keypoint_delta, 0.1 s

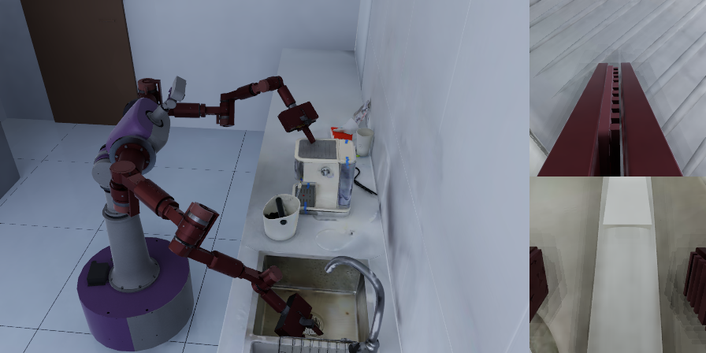R 184 1420 1042, 70 67 -25, -36 3 -93, 60. L 201 992 1725, 49 63 -60, -78 1 -62, 0. Base. Camera 1286, 0 56 83, 100 0 0

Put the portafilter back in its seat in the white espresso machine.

R509508497499499496502499505 L500500500 B500500500
